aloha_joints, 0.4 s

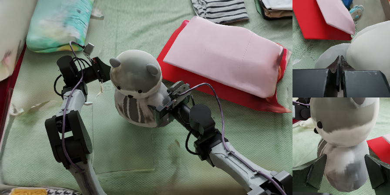R joints 32 90 47 42 -13 4, 383 58 232, 70 71 -2, 71 -70 -8, 87. L joints 18 129 94 21 80 -40, 523 223 198, 47 -88 -5, -50 -31 81, 0. Camera 0 -3 960, 47 13 -87, 6 -99 -12
[0.318, 2.250, 1.637, 0.365, 1.393, -0.693, 0.00, 0.554, 1.570, 0.816, 0.732, -0.235, 0.075, 1.00]

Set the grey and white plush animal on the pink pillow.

[0.318, 2.250, 1.637, 0.363, 1.393, -0.693, 0.00, 0.552, 1.560, 0.820, 0.727, -0.241, 0.077, 1.00]
